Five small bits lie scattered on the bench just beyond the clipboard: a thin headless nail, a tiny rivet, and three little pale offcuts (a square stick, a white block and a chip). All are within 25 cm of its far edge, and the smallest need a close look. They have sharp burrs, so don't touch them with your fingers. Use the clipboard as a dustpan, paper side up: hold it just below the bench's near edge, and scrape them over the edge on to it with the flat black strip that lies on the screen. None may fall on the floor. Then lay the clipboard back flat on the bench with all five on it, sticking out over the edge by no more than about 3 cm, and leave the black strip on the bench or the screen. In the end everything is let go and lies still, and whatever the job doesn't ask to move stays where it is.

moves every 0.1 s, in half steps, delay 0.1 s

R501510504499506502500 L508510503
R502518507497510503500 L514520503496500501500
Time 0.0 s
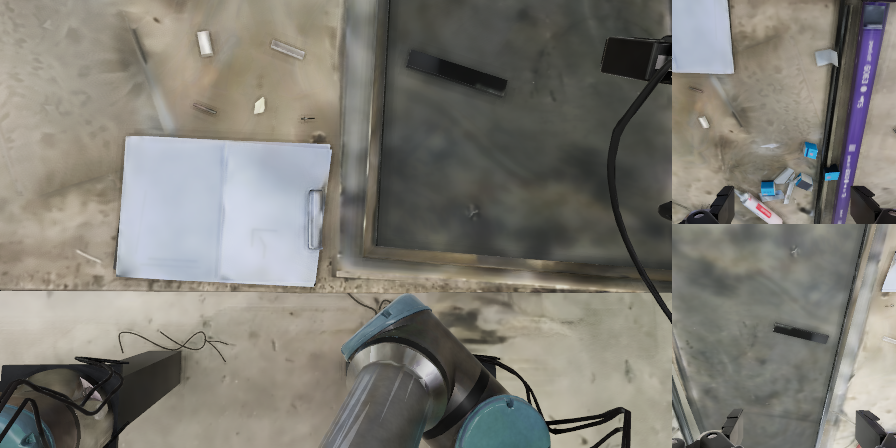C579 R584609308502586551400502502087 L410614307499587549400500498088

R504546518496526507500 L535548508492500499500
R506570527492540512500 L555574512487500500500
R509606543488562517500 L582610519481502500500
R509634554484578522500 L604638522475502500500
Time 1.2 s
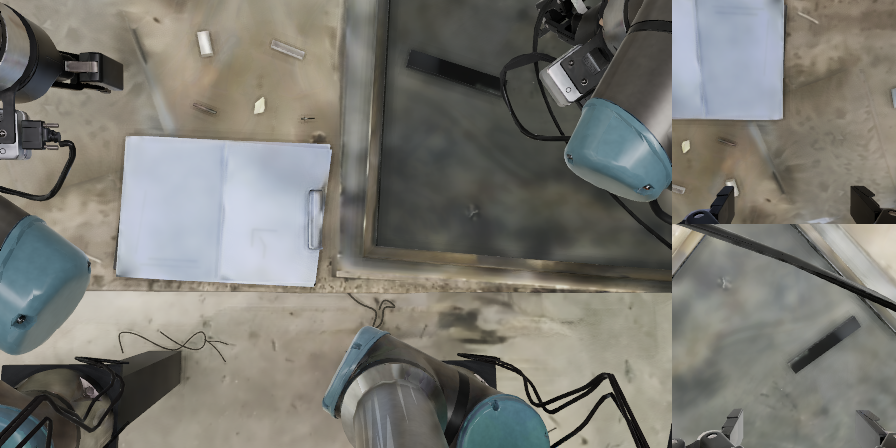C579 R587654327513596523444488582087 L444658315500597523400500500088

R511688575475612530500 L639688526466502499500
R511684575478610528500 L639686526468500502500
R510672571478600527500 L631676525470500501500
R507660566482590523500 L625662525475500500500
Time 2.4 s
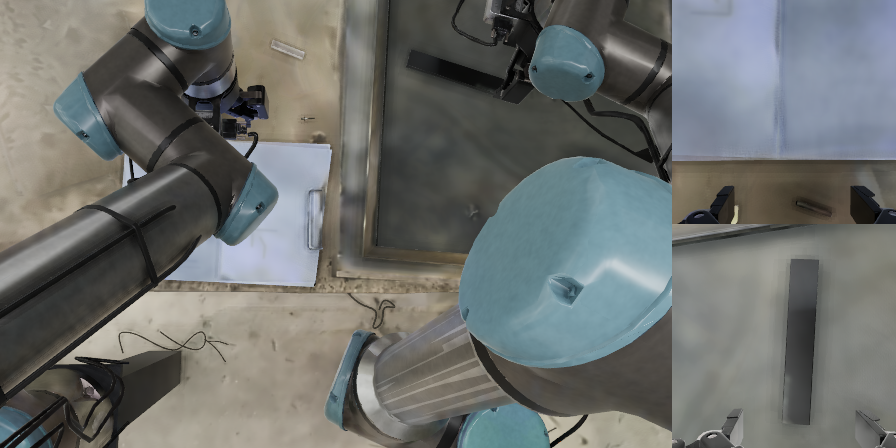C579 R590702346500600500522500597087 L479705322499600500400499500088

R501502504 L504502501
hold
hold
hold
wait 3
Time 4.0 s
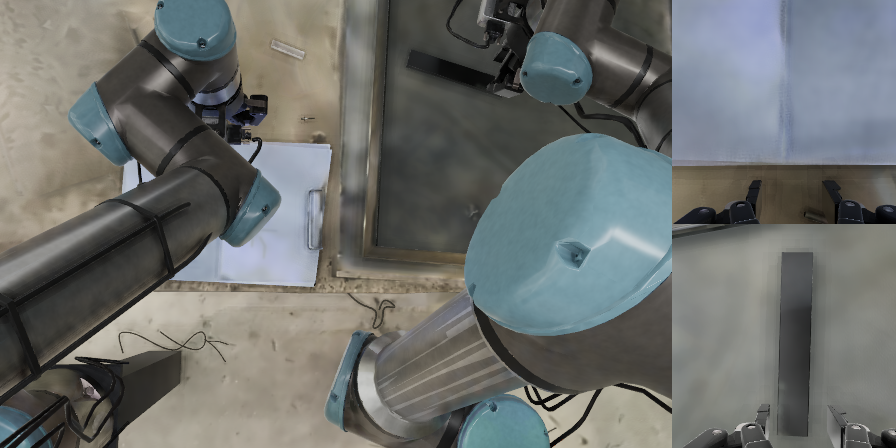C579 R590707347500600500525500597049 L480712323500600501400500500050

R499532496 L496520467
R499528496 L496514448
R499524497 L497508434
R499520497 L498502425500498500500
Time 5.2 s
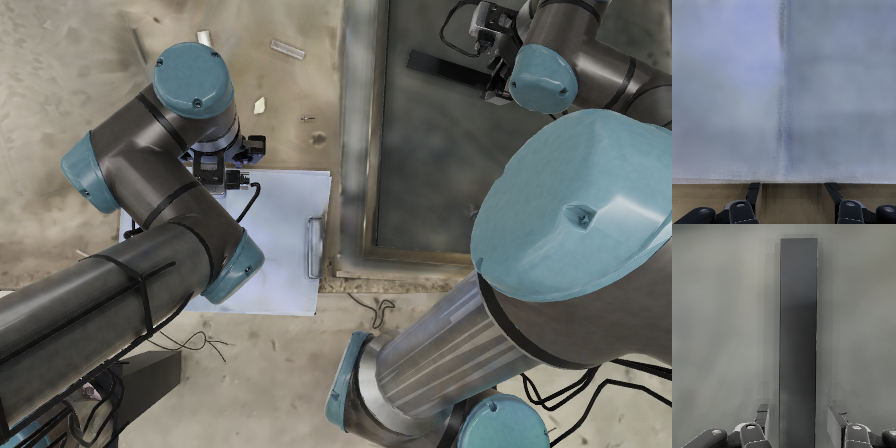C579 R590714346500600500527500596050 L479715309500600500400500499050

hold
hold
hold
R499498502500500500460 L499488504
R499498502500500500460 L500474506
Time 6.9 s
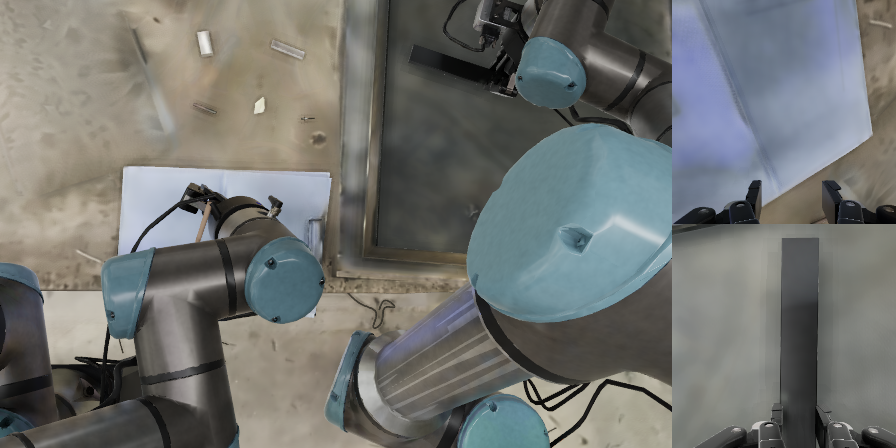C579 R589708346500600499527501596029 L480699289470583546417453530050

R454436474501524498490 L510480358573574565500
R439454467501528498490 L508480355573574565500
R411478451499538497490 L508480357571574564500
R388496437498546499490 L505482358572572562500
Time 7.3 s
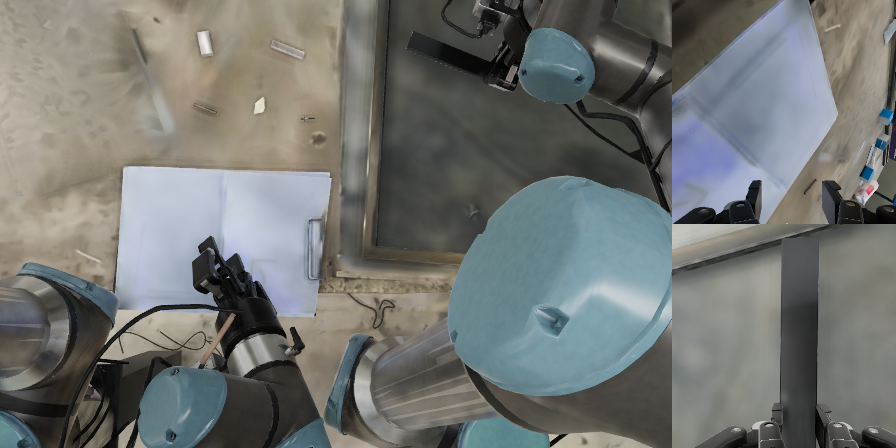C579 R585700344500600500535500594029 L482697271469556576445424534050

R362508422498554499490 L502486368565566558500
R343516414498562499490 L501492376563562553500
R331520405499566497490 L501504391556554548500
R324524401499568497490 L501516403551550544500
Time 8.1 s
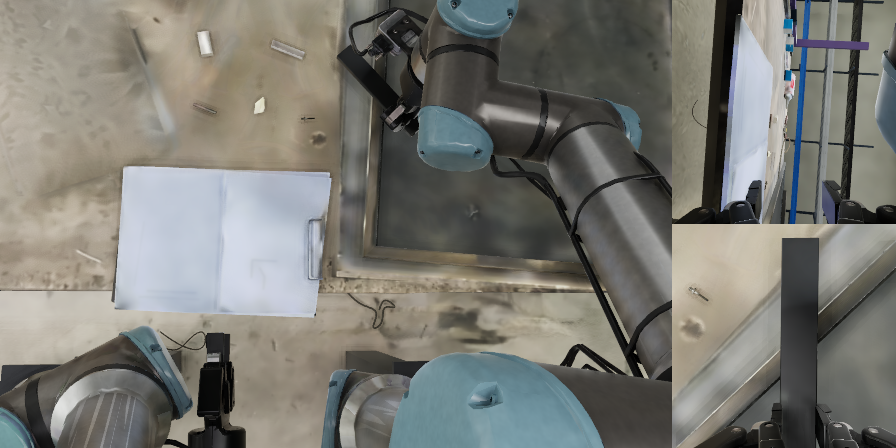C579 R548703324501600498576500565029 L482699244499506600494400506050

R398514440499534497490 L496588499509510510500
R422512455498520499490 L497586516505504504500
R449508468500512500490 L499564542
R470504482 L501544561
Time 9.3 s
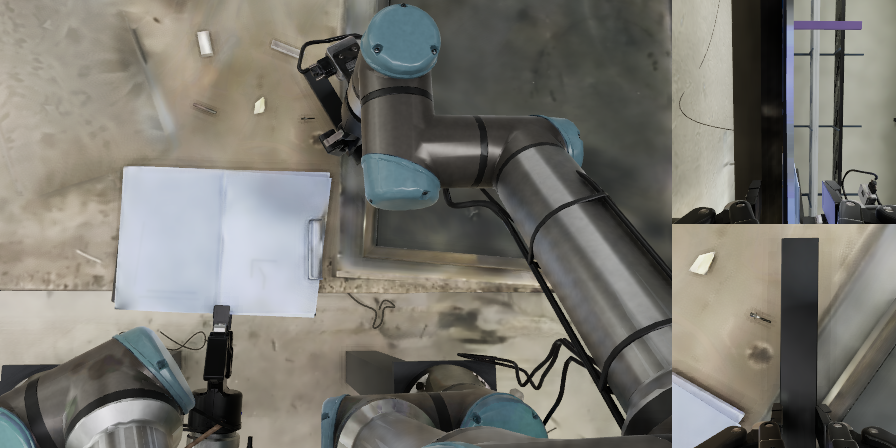C579 R532705315501600498586500550029 L483714255505500600499400500050

L501500504
hold
hold
hold
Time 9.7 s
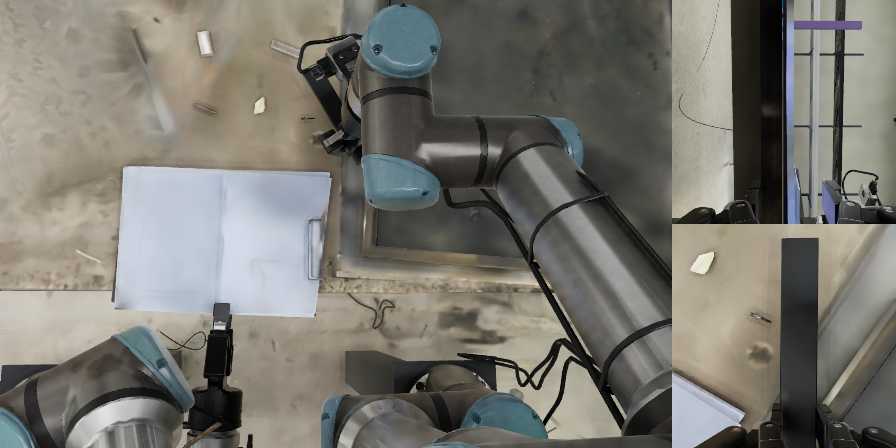C579 R531705315501600498586500550029 L483714255505500600499400500050

hold
hold
L498500499500500500460
L498500499500500500460
L498500499500500500460
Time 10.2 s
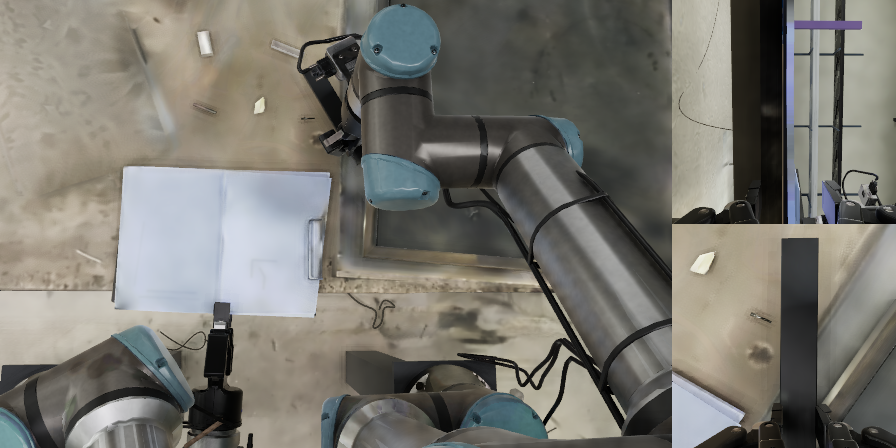C579 R531705315501600498586500551029 L483714256505500600499400500050

hold
L501500498500500500463
L500500500500500500479
L500500500500500500490
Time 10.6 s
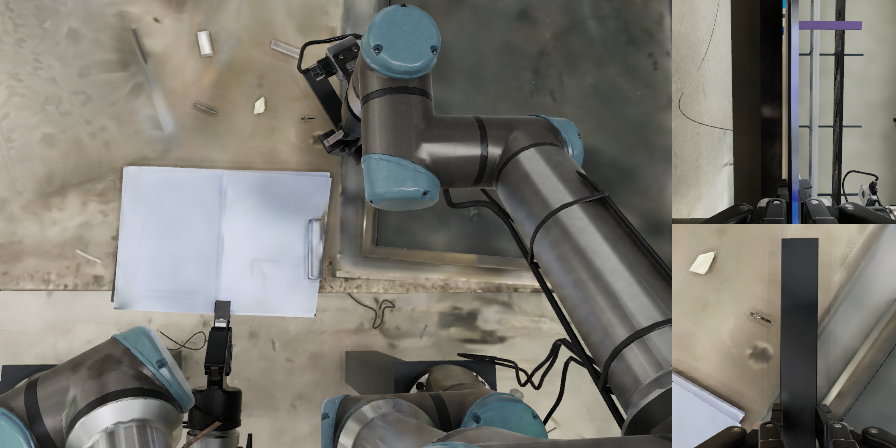C579 R532705315501600498586500550029 L482714255505500600499400500010

L500500500500500500490
L501490492504500501490
L501480484506500500490
L513476462508500501490
L526476441508500501490
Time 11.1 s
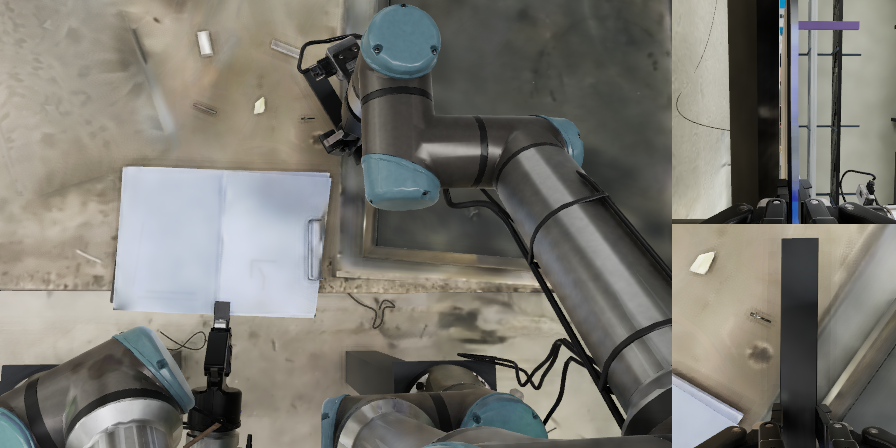C579 R532705315501600498586500550029 L482713255505499600500400499010

L542482413506500500490
L553488391
L551492372
L545496359
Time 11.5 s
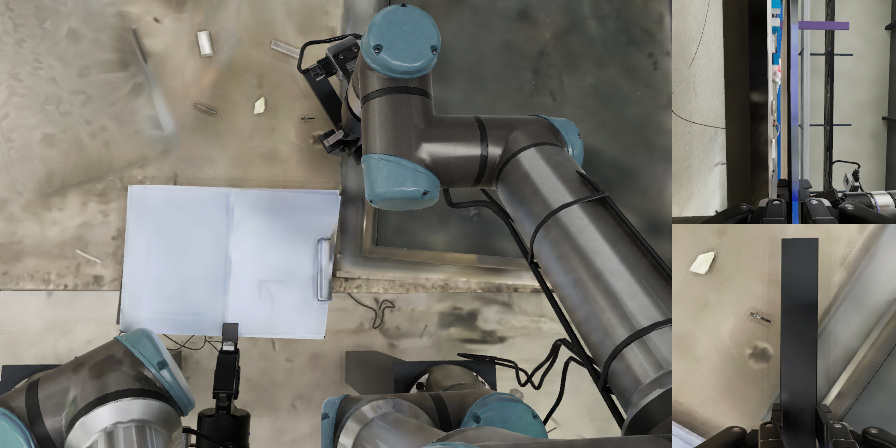C579 R532705315501600498586500550029 L487711246505496600500400496010

L531496350
L521498344
L511498341
L505498339
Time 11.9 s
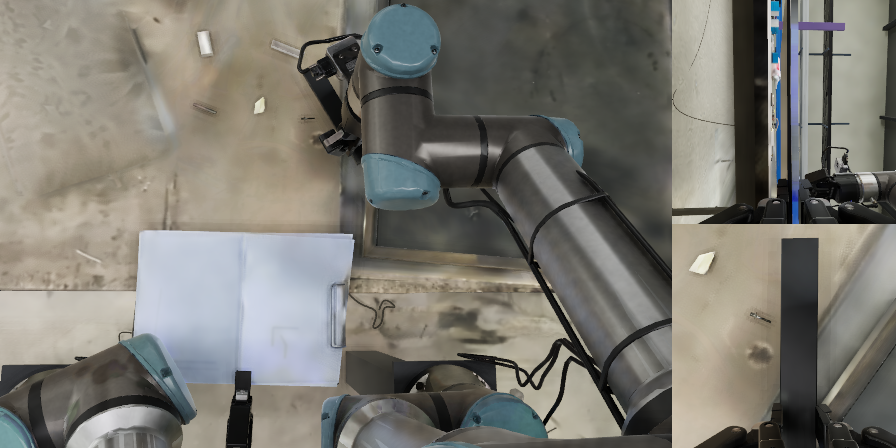C579 R532705315501600498586500550029 L491711228505496600500400496010

R498502493498506499490 L503502353
R494504487498514499490 L502506368
R484508472496530499490 L501528401
R474512458496546499490 L501550429
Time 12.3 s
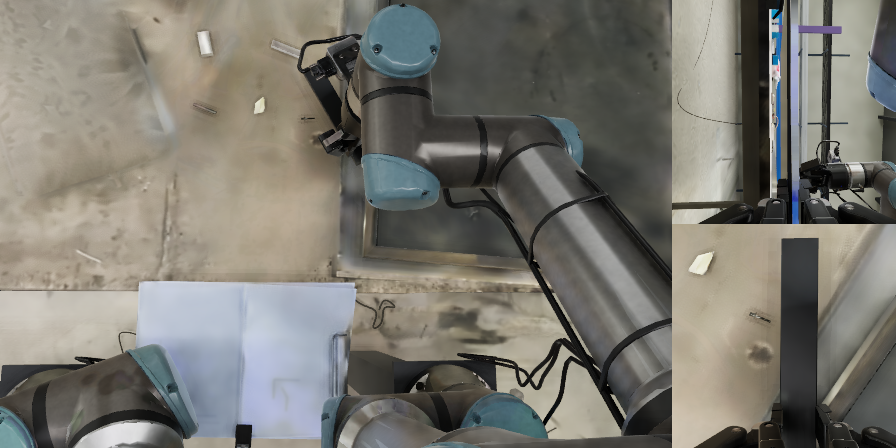C579 R531705315501600497588500548029 L492711210505496600499400496010

R474526453496548499490 L499582458
R476538458496546499490 L499606477
R482542471498532499490 L500606494
R489544482498520499490 L500598506
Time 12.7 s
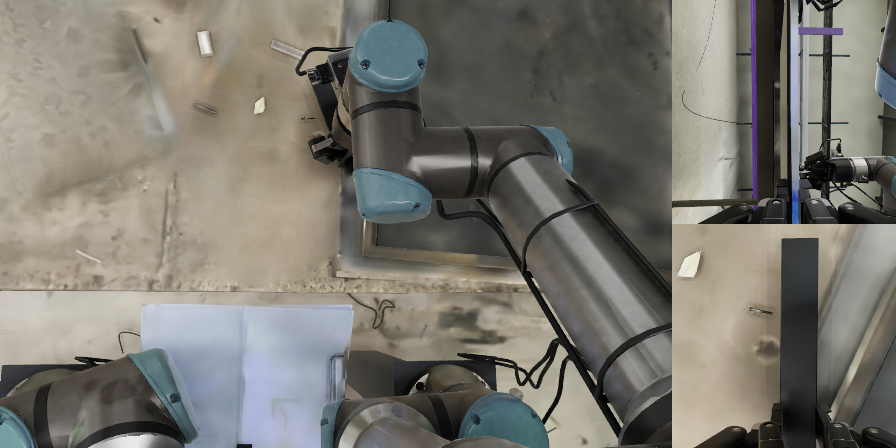C579 R529708310501600495595500531029 L492719204505495600500400495010

R494540487498510499490 L500568525
R496534492 L501544540
R497524495 L502522551
R499516496 L501508559
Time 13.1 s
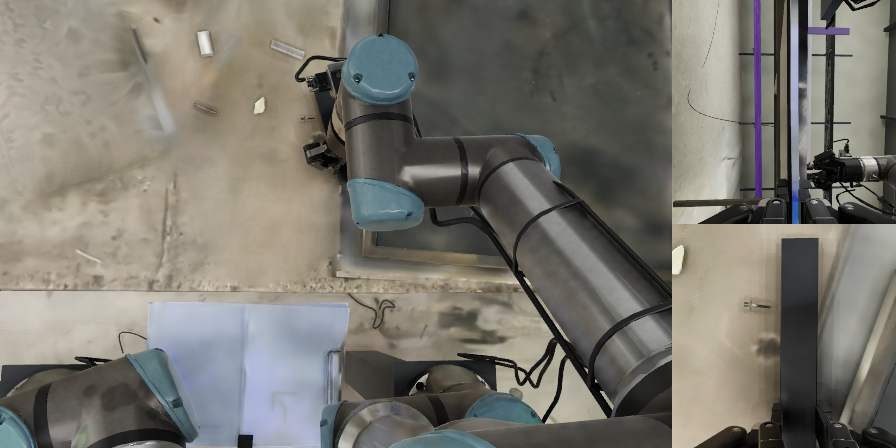C579 R528712309501600495597500525029 L492729206505496600499400496010

R499510497 L502500564
R499506496 L501498566
R499504496 L501496559
R499504496 L501496553
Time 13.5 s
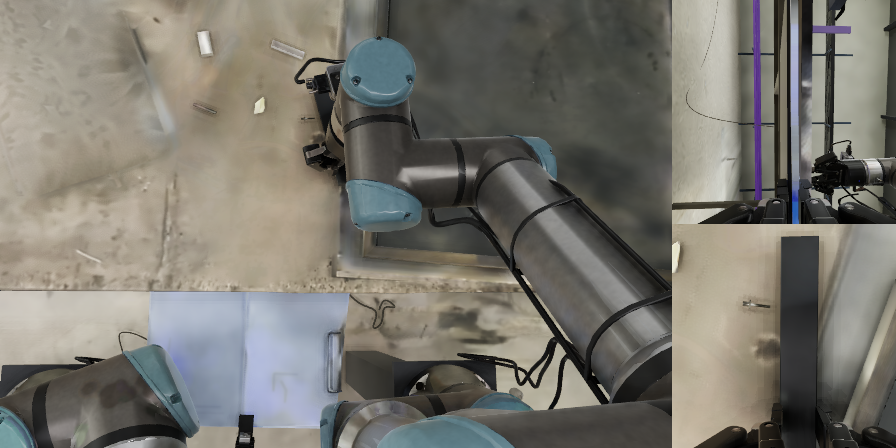C579 R527713309501600495597500525029 L492729213505495600500400495010

R499502496 L501496536
L501498523
L500498513
L500498506
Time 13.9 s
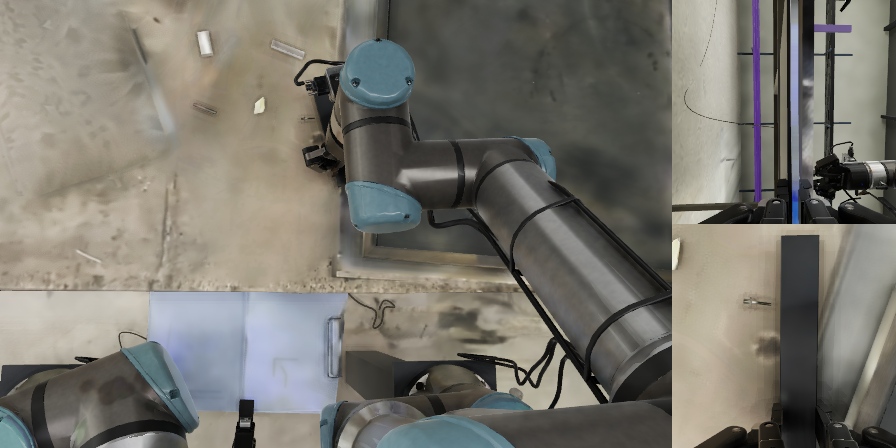C579 R527714308501600494597500525029 L492729218505495600500400495010

hold
hold
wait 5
R499500502500492500490
R500500500500482500490
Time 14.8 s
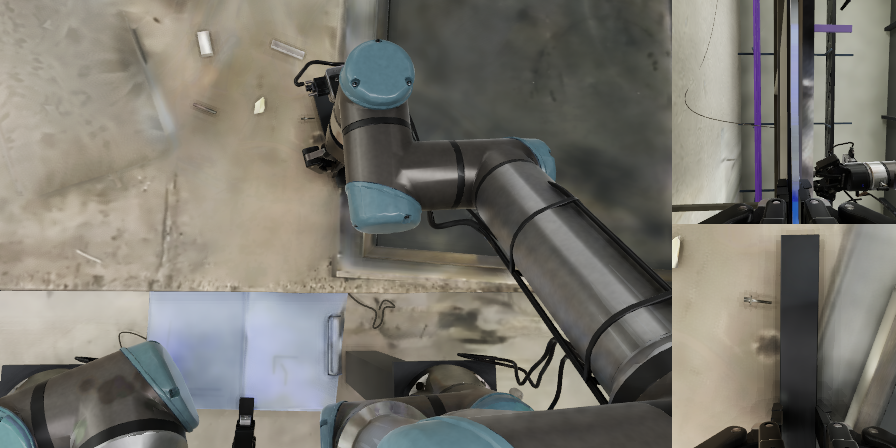C579 R527714308501600494597500525029 L492729219505496600500400496010

R501502498500456500490
R503502497500434500490
R503502497500412500490
R503502497500396500490
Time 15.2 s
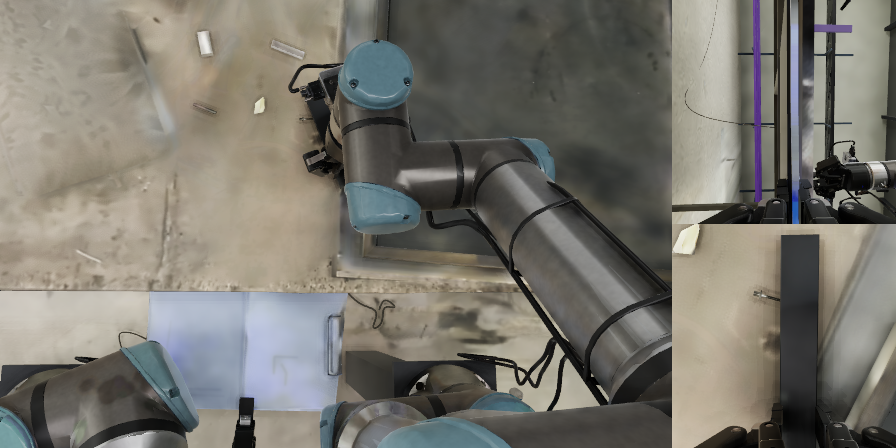C579 R527714308502600494592500540029 L492729219505496600500400496010

R496502492500386500490
R491500489500382500490
R477500463500388500490
R465500435501396498490
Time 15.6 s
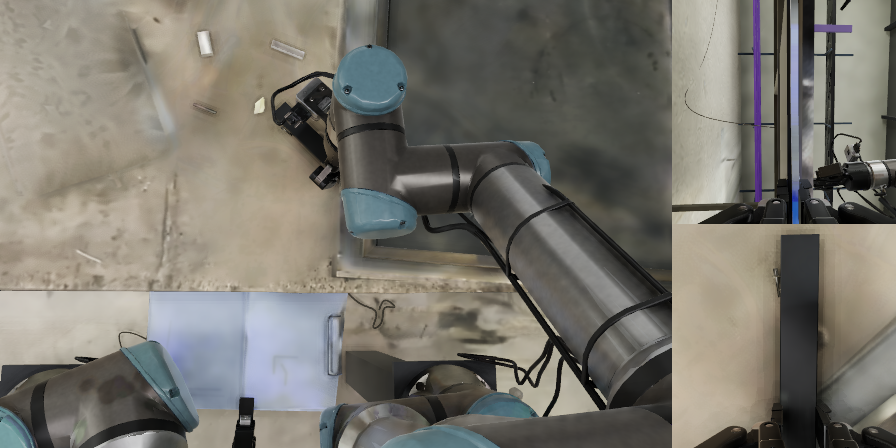C579 R527714307504600496565500576029 L492729219505496600500400496010

R457500408501412498490
R456500386501426498490
R458500372499440497490
R464502363499450497490
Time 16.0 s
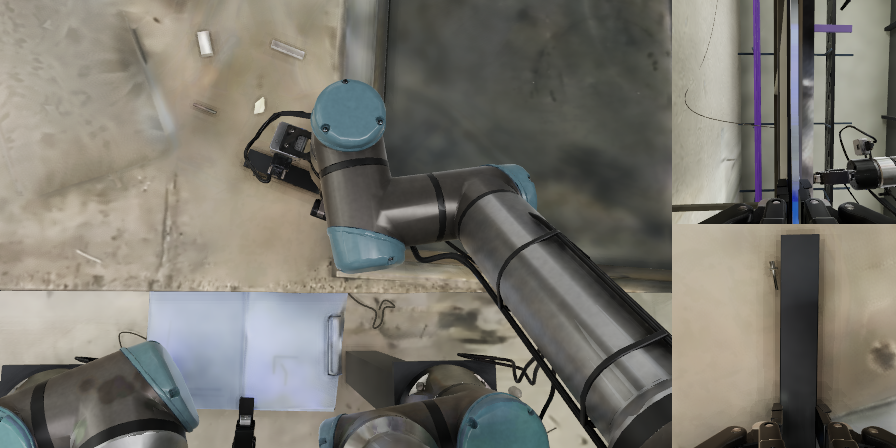C579 R523714297506600498531500595029 L492729219505496600500400496010

R469502365499460497490
R477502368501468498490
R483502387500474500490
R489502401500480500490
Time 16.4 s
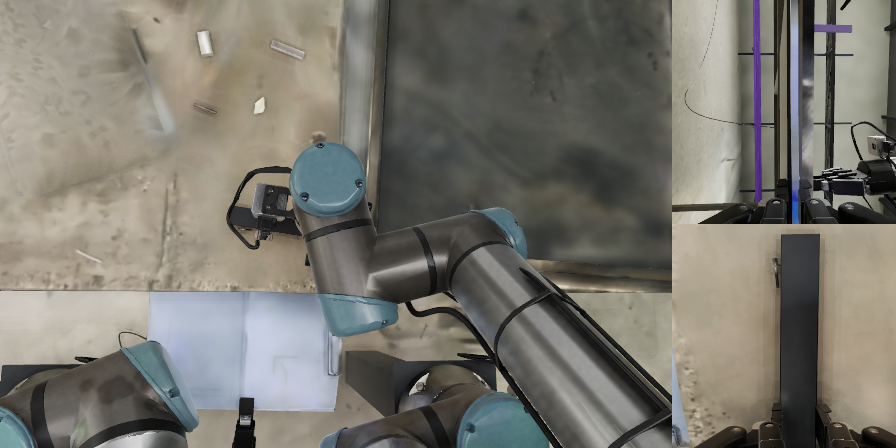C579 R519714281507600499514500599029 L492729219505495600500400496010

R492502417500484500490
R493502426500488500490
R493502432498488499490
R494502435498490499490
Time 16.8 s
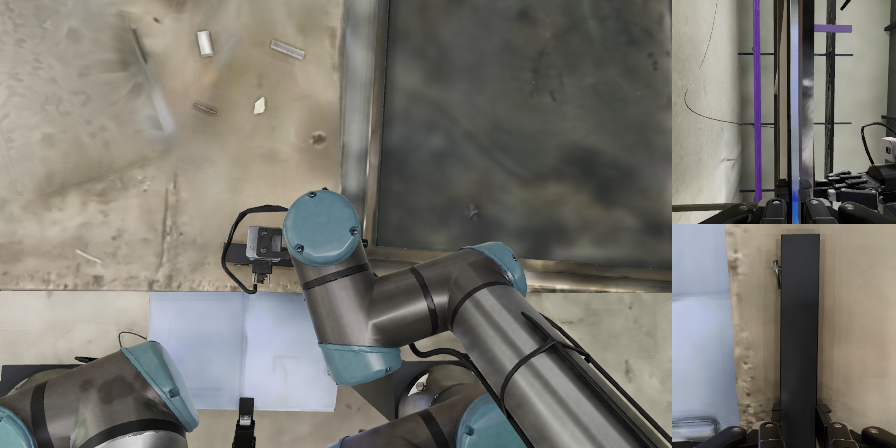C579 R517714270507600500506500600029 L492729219505495600500400495010

R496502435498490499490
R498500436501490498490
R499498445501492498490
R499494451500494500490
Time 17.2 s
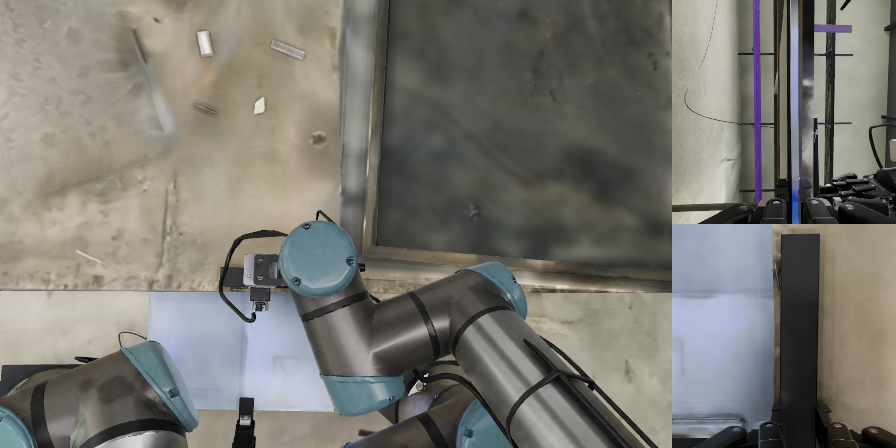C579 R517714263508600500502500600029 L492729219505495600500400495010

R501472466
R501448479
R501434498
R499422515
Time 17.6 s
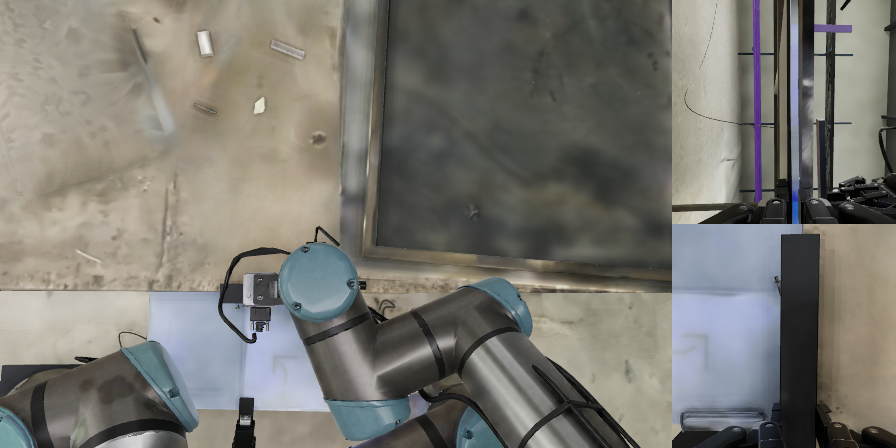C579 R517711258508600500500500600029 L492729219505495600500400495010

R501428536
R503436554
R504456582
R506472603
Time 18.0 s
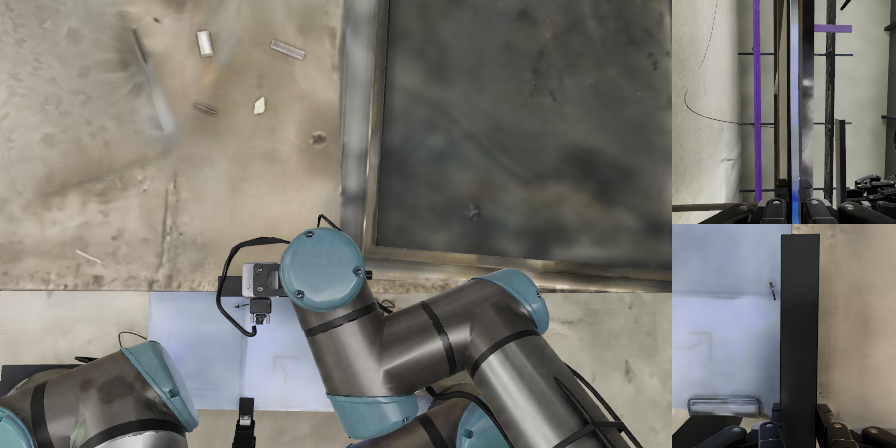C579 R517703262508600500500500600029 L492729219505495600500400495010

R509488642
R510498676501502498490
R513506707
R517510727
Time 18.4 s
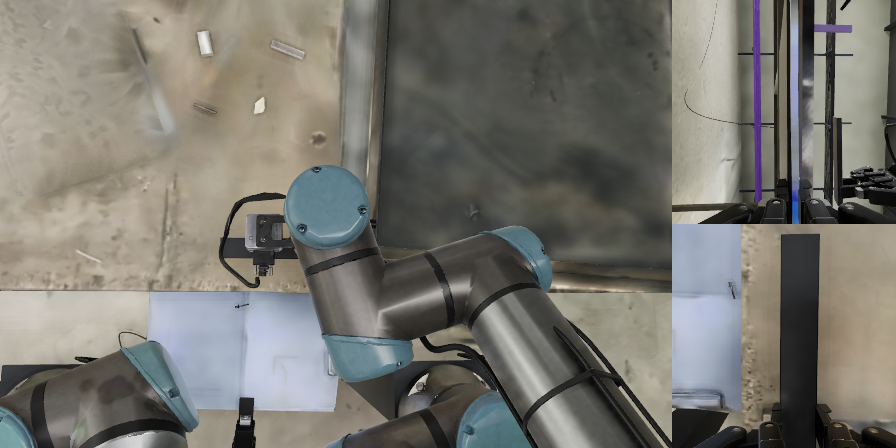C579 R518700277508600500500500600029 L492729219505495600500400495010

R517514738
R518516742
R519516747
R519516747
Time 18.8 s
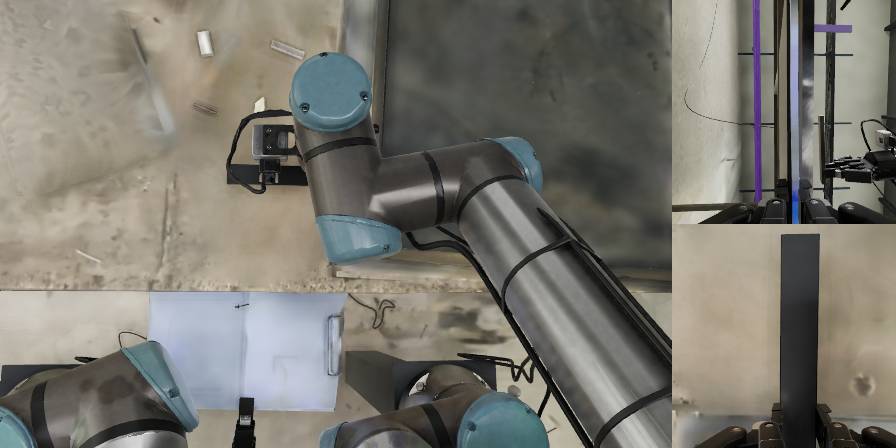C579 R520701305508600500501500600029 L492729219505495600500400495010

R519516747501502498490
R519518747
R519518734
R516516723
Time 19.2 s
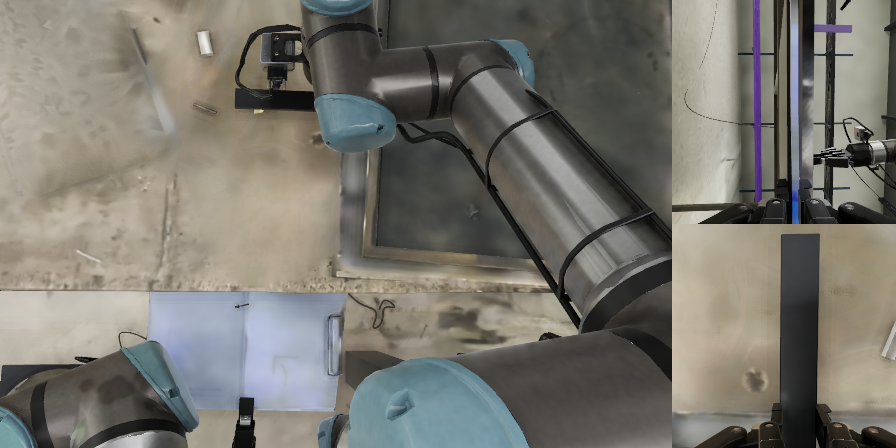C579 R522703334509600500501500600029 L492729219505495600500400495010

R515514693
R514512667
R511510626
R507508593
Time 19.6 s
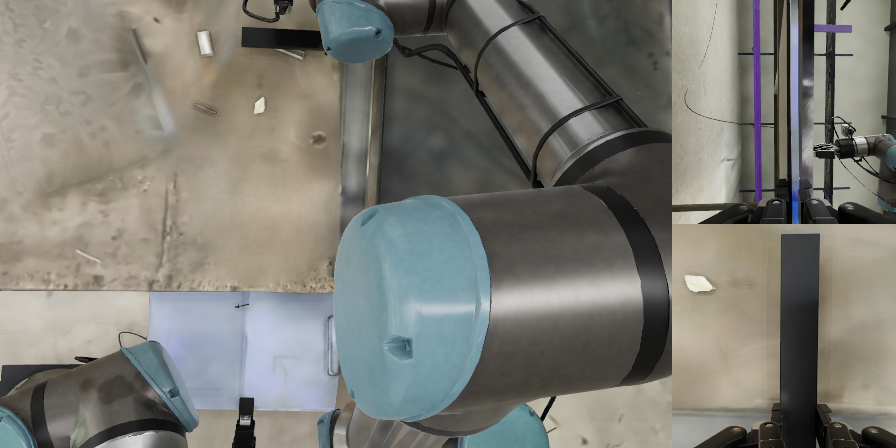C579 R523704358509600500502500600029 L492729219505495600500400495010

R506508559
R503506535
R502504520
R501504511
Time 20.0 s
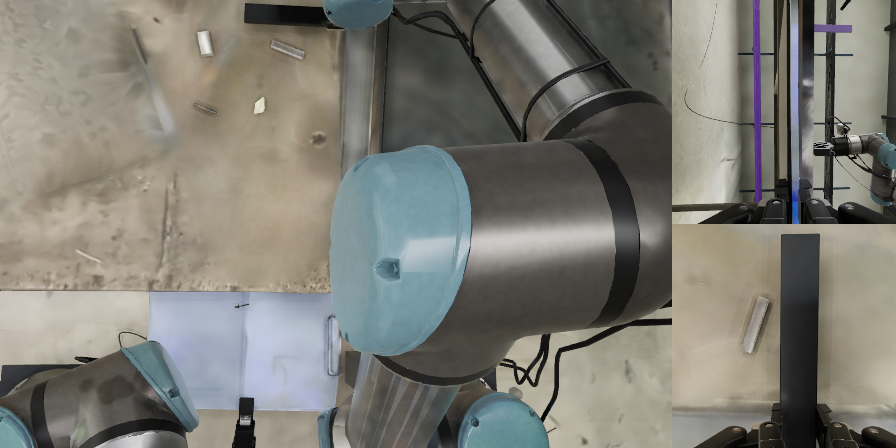C579 R524705367509600500502500600029 L492729219505495600500400495010

R500502506
R501502503
hold
hold
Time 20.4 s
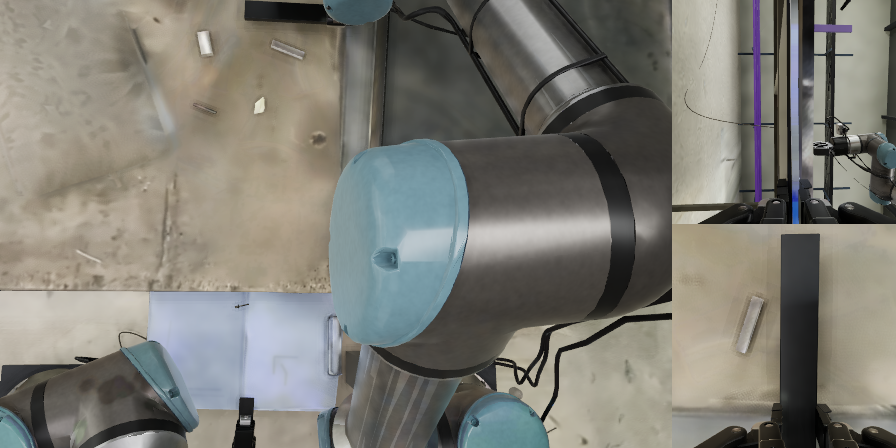C579 R524705368509600500502500600029 L492729219505495600500400495010

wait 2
R501514498
R501530498
R501542498
R501550498
R499546497
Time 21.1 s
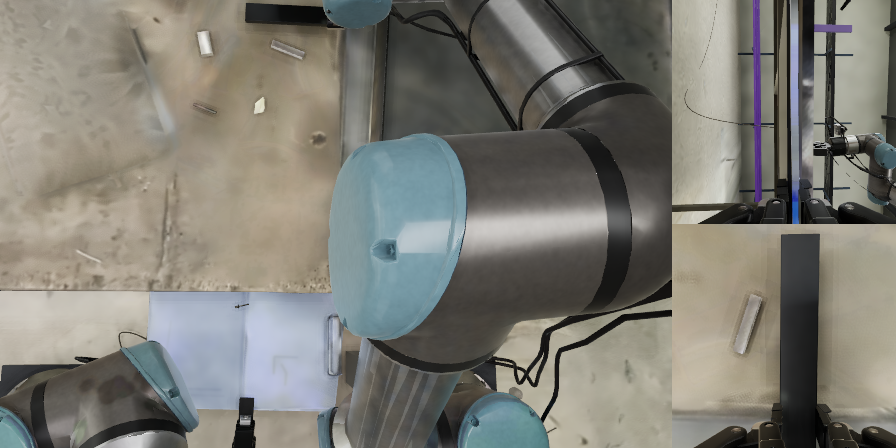C579 R524707368509600500502500600029 L492729219505495600500400495010

R499542496
R499532472
R498522449500502500490
R498514413
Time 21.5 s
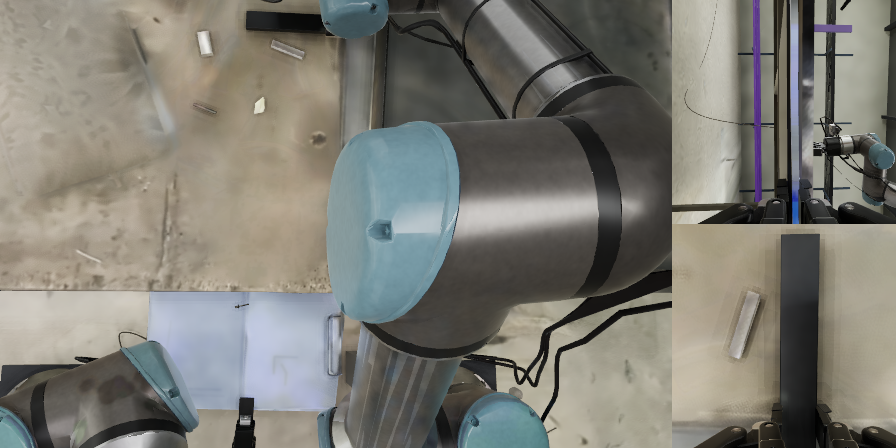C579 R524713367509600500502500600029 L492729219505495600500400495010

R496504387
R495500365499502497490
R494500355
R494500348
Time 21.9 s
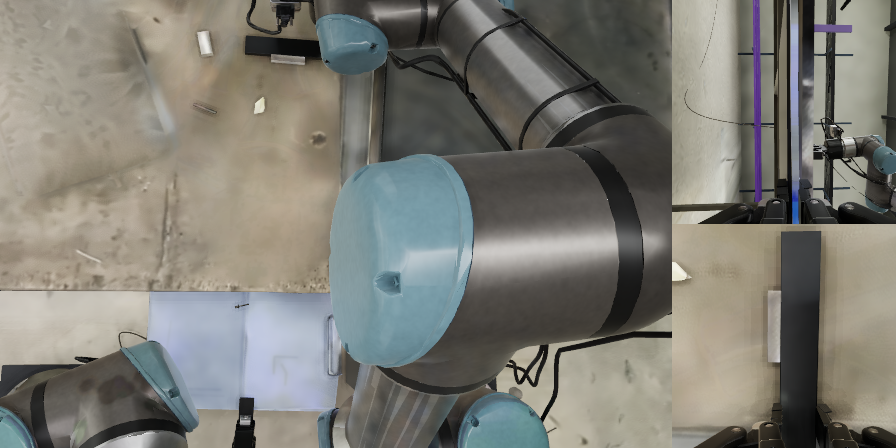C579 R524714355509600500502500600029 L492729219505495600500400495010

R495500344501500498490
R495500344
R496500343501498498490
R496500343
